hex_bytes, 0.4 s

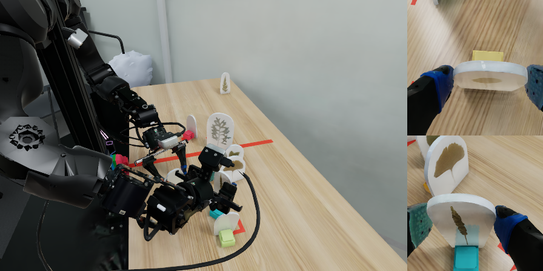R 47 407 365, 52 47 71, 81 -1 -58, 47. L -83 464 427, 44 67 -60, -80 -1 -60, 57. Camera 526, 0 59 80, 100 0 0

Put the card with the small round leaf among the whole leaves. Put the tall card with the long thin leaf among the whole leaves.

7FC7FB801818807804F507DE82C8747ED7FE80ED52
